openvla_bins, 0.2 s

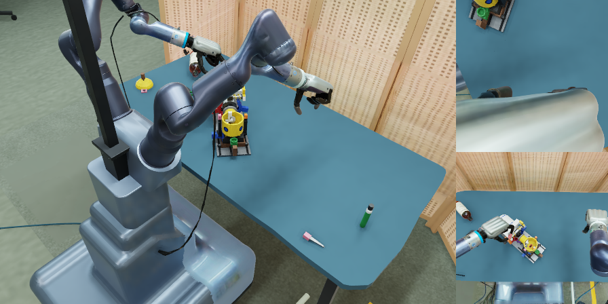R 258 -139 1176, -10 60 79, 88 -32 35, 55, tips -13 84 129, -27 129 150, -30 77 98, -43 78 81, -58 81 72. L -52 -287 1347, 21 95 24, 97 -23 6, 25, tips -3 91 117, 15 113 147, 17 78 90, 32 83 76, 51 85 69. Camera 994, 1 -72 -69

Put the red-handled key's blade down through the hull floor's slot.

128 128 128 128 128 128 158 128 128 128 128 128 128 128 128 128 128 128 128 128 128 128 141 139 120 113 130 135 0 128 128 128 128 128 128 128 128 128 128 128 128 128 128 128
